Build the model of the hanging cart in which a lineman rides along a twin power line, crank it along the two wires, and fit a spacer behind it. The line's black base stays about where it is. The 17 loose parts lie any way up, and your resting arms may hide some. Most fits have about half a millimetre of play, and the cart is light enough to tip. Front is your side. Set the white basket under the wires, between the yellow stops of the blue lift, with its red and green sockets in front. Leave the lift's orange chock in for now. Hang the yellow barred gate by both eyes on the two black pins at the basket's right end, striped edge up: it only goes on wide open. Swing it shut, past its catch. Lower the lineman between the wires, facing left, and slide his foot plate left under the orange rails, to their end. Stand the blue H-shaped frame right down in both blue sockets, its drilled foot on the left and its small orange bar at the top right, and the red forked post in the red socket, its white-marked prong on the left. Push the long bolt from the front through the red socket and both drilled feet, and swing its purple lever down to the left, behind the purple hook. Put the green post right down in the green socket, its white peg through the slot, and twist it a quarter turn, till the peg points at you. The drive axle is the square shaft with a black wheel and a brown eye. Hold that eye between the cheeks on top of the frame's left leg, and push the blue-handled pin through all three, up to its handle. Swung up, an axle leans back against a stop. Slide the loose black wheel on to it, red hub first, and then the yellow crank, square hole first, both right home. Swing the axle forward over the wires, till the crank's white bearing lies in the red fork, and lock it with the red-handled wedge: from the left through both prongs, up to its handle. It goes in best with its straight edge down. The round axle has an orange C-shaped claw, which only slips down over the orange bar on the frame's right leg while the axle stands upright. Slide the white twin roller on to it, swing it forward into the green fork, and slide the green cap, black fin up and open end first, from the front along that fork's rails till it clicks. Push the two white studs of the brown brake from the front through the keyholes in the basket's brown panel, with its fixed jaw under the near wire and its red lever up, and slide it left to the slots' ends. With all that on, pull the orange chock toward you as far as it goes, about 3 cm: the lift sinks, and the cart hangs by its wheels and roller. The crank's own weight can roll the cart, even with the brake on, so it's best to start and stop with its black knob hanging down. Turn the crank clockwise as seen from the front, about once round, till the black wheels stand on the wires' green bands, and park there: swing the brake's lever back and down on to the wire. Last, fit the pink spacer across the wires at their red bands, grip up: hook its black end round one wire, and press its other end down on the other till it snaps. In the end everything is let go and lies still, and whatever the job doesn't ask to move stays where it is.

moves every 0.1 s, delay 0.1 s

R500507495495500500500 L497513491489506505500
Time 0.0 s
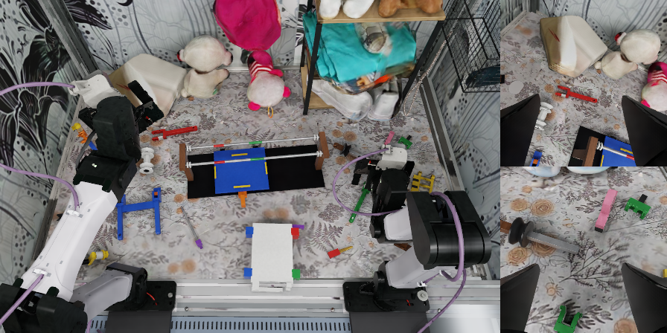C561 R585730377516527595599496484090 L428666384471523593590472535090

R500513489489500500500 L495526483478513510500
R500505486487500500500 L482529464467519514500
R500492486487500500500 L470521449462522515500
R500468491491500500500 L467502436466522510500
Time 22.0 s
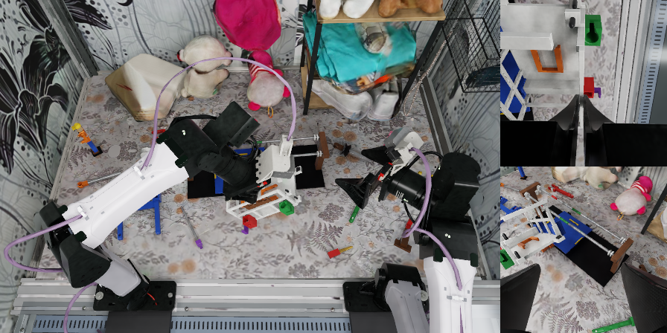C561 R551671344428515568568500573089 L500690332547588492504489401004

L469560529512496550497
L473547528512499541497
L477528519509500529497
L479514510506501520497
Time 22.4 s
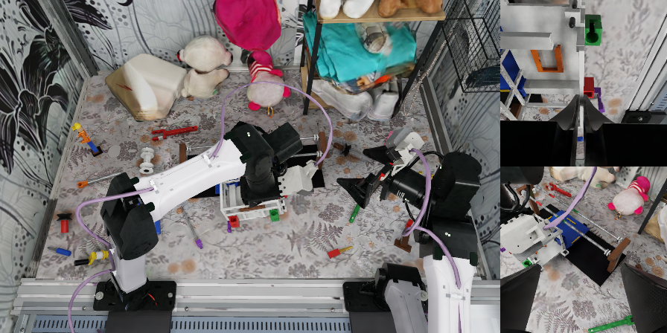C561 R551671344428515567568498573089 L499709338514599497508496400004

L479502503504500514497
L480497500504500512497
L479496500504500511497
L479497500503500512497
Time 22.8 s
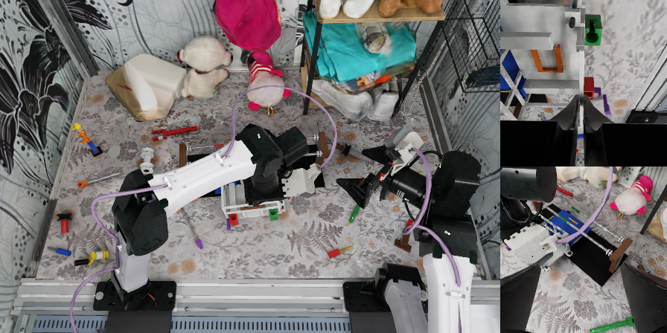C561 R550671344427515566567499574089 L499711340510600498507498400004

L478497500503500512497
L478497500503500512497
L479498500502500511497
L482499500502500509497
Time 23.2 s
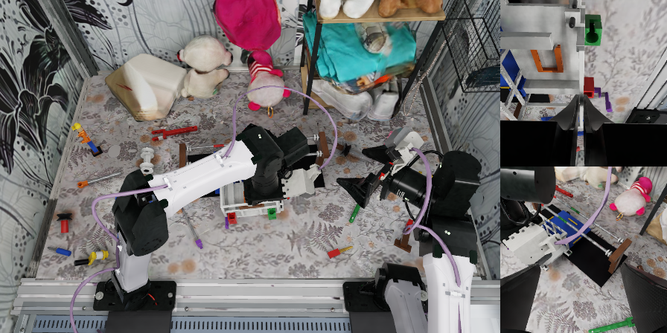C561 R550671345427515566567499574089 L498711340505600500507500400004

L487499500501499506497
L493499500501500504497
L496500500
hold
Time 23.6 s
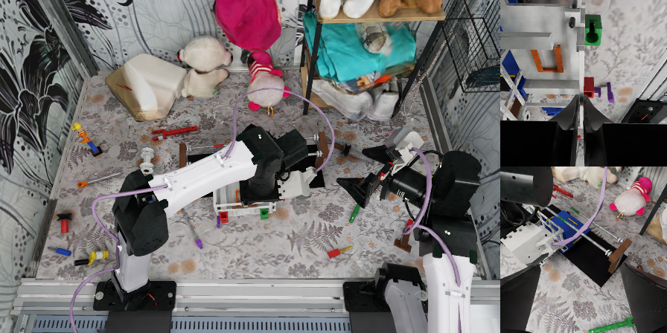C561 R550671345427515566567499574089 L494710340500600501507501400004

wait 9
L502504504
L502508508500500498497
L501513515
L500518519499500499497
L497518526
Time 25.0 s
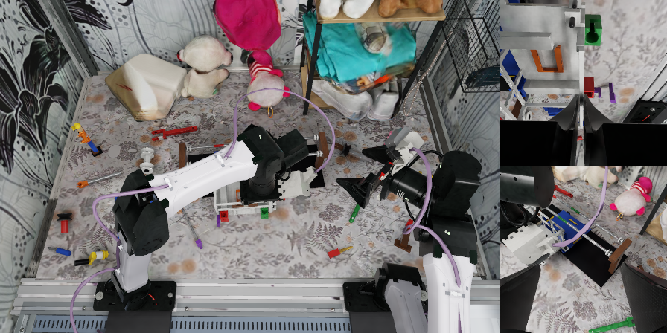C561 R550671345427515566567499574089 L495711341500600502506502400004

L493515531497500502497
L494509533
L498501535
L497497533
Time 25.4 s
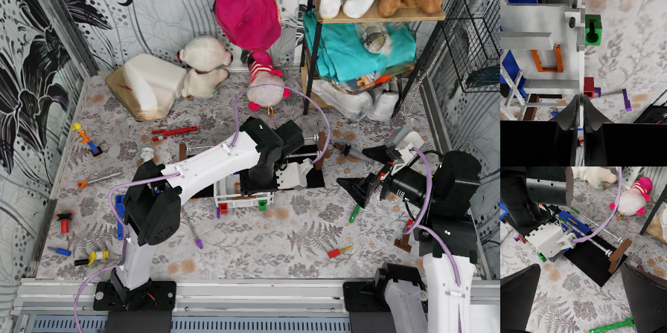C561 R550671345427515566567499574089 L494717350499600500508501400004

L495496531
L493498529
L493500528498500501497
L494500522
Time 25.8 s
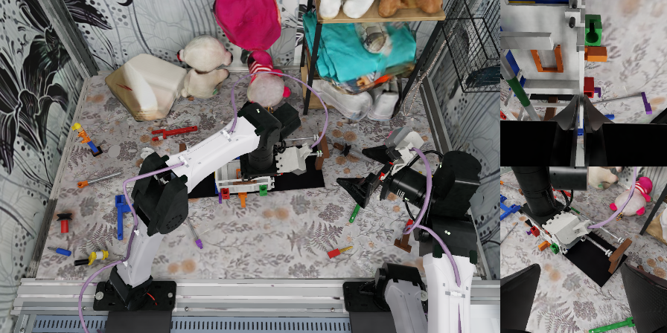C561 R550671345427515566567499574089 L494716360500600502507502400004

L495499516499500500497
L495498508
L495497503
L496497502
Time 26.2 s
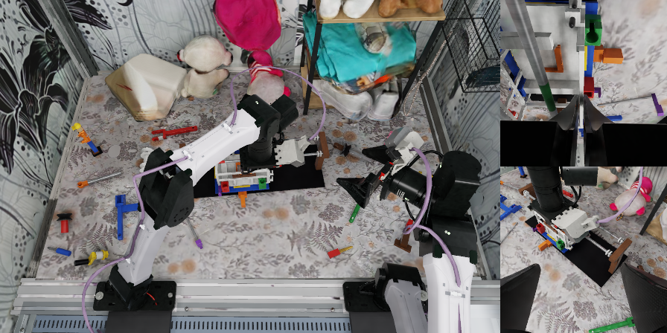C561 R550671345427515566567499574089 L494717365500600502507502400004

L496497502
L496497502
L496497502
L497497502
L498497501
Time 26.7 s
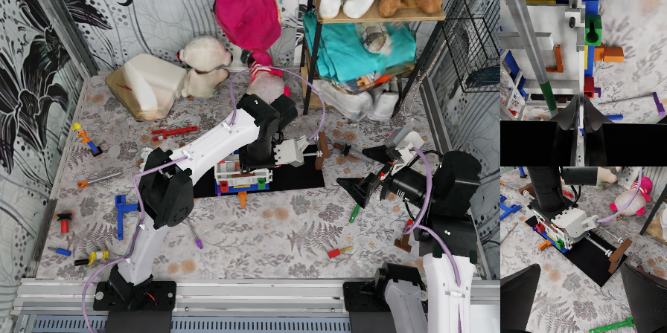C561 R550671345427515566567499574089 L493717365499600501507501400004

L500498501
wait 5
L501501500
L501502500
L500503500
L500504500
L500506501
L500507501
L499508500
L498509500
L498510499
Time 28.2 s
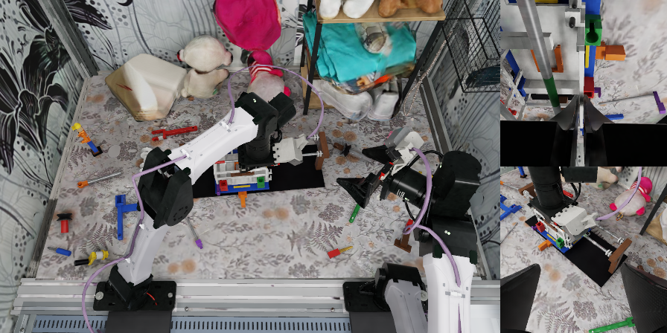C561 R550671345427515566567499574089 L493717366500600501507501400004

L497509499
L497508499
L497507499
L497506499
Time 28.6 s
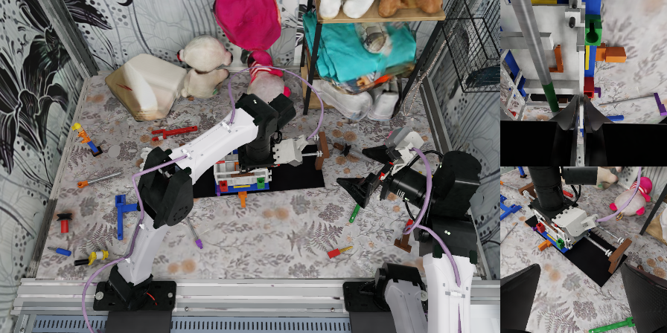C561 R550671345427515566567499574089 L493718366500600501507501400004

L497505499
L497505499
L498505499
L498505499
L498504499
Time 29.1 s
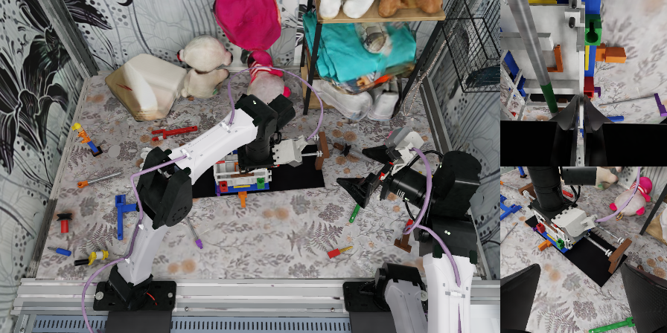C561 R550671345427515566567499574089 L493718366500600501507501400004

L498504500
L498504500
L499504500
L499504500
L499503499
L499503499
L499503500
L499503499
L499503500
L499503500
L499503500
L499503500
L499502499
L499501499
L499499499
L499497500498500501497
L499496500
L500496502
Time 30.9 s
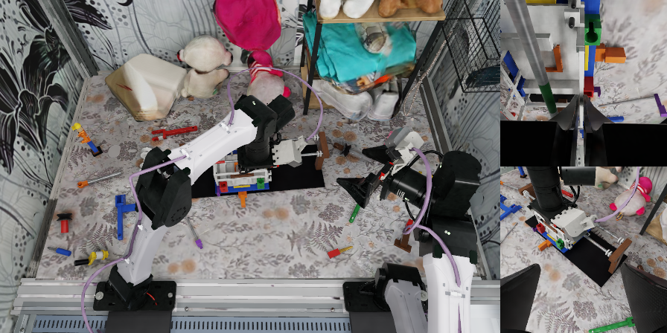C561 R550671345427515566567499574089 L492718366500600501507501400004

L500496502
L500496502
L500496502
L500496502
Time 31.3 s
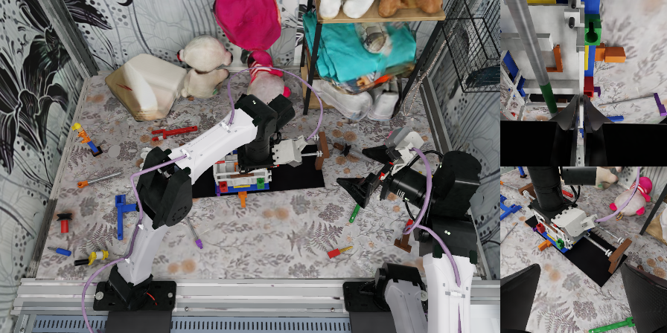C561 R550671345427515566567499574089 L492718366500600500507500400004

L501495502
L501494501
L501495501
L501495500
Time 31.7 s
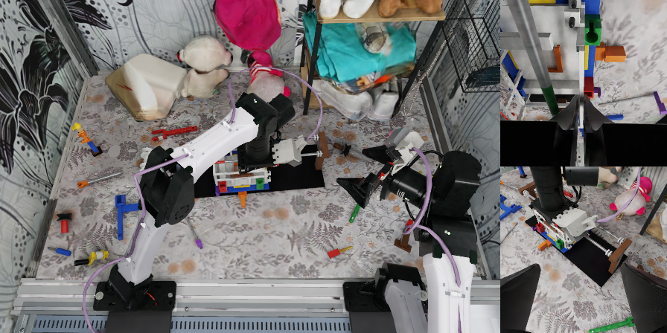C561 R550671345427515566567499574089 L492718366499600499507499400004

L502495500
L502495500
L502495500
L502497500
L502498500
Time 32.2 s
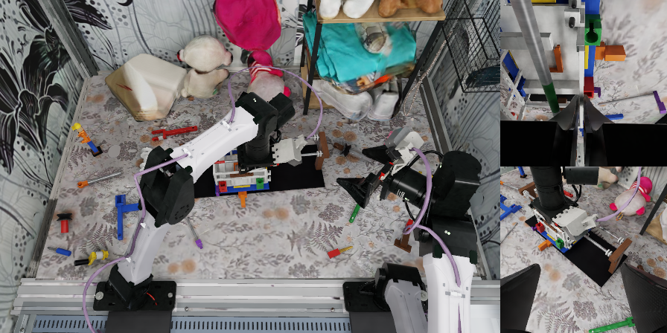C561 R550671345427515566567499574089 L492718366499600499507499400004

L502498500
L501498500
L501498500
L501498500
L501498500
L501498500
L501498500
L501498500
L501498500
L501499500
L501500500
L501501500
L500502499
L500503499
L499504499
L499504499
L499504499
L499503499
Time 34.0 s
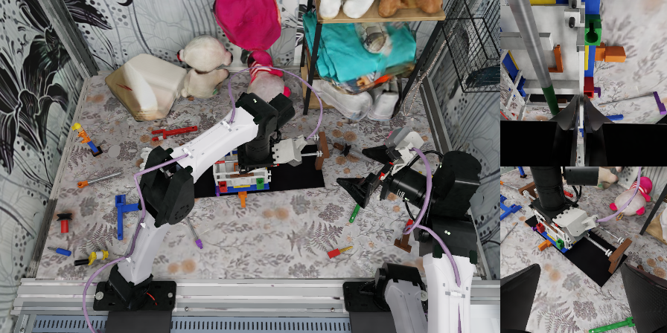C561 R550671345427515566567499574089 L492718366500600499507499400004

L499503499
L499503499
L499503499
L499503499
L499503499
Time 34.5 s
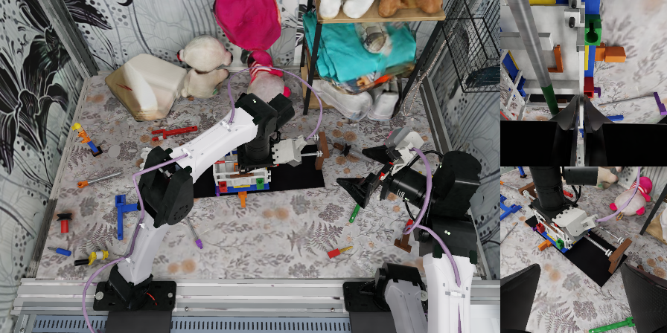C561 R550671345427515566567499574089 L492718366500600499507499400004

L499503499
L499503499
L499502499
L499502499
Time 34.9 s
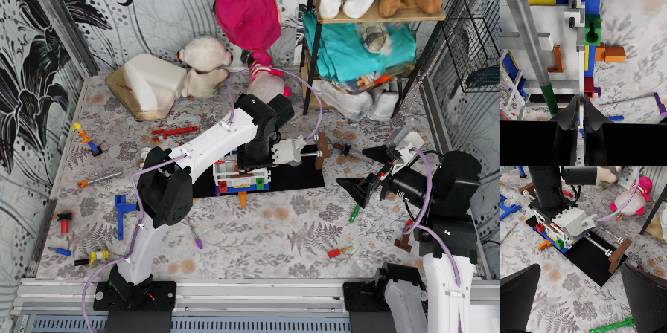C561 R550671345427515566567499574089 L492718366500600500507500400004

L499502499
L499502499
L500502499
L500502499
L499502499
L500501500
L500499501
L500499501500500501514
L501499501500500500509
L501499502500500500507
L502499502
hold
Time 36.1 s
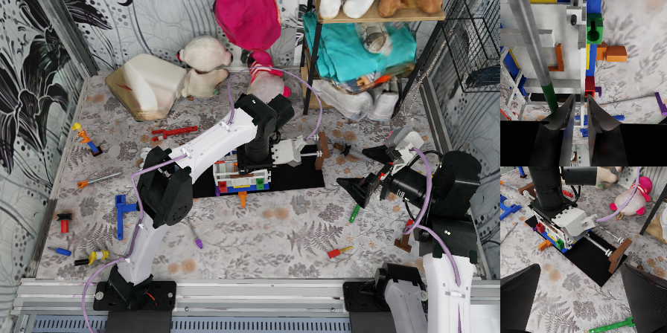C561 R550671345427515566567499574089 L492718366500600500507500400013

L501499502
L502499502
R500510486495499500500 L501497501
R499520472490498500500 L499496499499499501500
R508530461486502499500 L496492496498499502500
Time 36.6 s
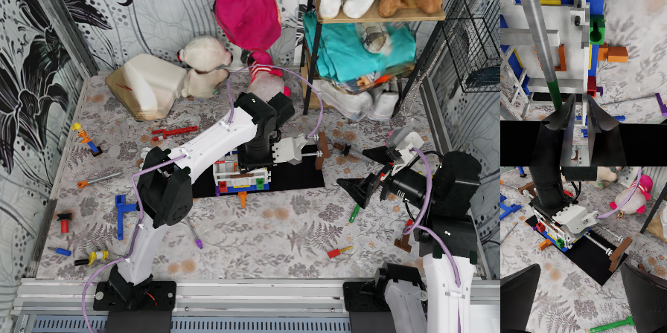C561 R551672344427516567568501573089 L493717367501600502507501400012

R514537456484505498500 L495489495497500503500
R527539465483511496500 L495486495497500503500
R534538475483515494500 L495485495497500503500
R550539488482521490500 L495487495497500503500
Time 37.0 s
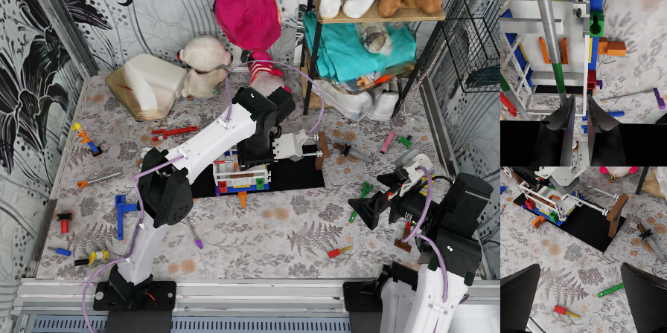C561 R563685334444532576582509557089 L493711367501600502507502400012

R564543499481526487500 L494488495497500502500
R574544509481531487500 L494488497498500501500
R580544517482534487500 L493487498498500500500
R579546523483536489495 L490484502501499497500
